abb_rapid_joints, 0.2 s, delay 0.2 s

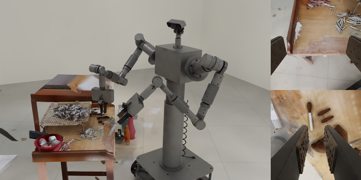R joints 150 -109 -82 -69 6 120 -10, 557 -116 87, 0 -1 -100, 60 -80 1, 19. L joints 59 108 -82 -114 -5 90 -8, 607 228 187, 63 -32 -71, -45 -89 -1, 78. Torso joints 167. Base. Camera 1255 1476 872, -48 -81 -34, -86 51 0
T_ROB_R: MoveAbsJ [150.5,-108.6,-81.9,-68.9,6.3,119.9,-9.7], vmax, fine, tool0;
T_ROB_R: g_MoveTo 19.1;
T_ROB_L: MoveAbsJ [59.4,108.5,-82.1,-113.8,-5.4,90.5,-8.1], vmax, fine, tool0;
T_ROB_L: g_MoveTo 77.9;
Set_torso [166.8];
Set_base [0.0,0.0,0.0];

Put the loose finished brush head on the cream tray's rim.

T_ROB_R: MoveAbsJ [147.3,-109.6,-84.6,-69.2,7.0,116.6,-12.8], vmax, fine, tool0;
T_ROB_R: g_MoveTo 19.0;
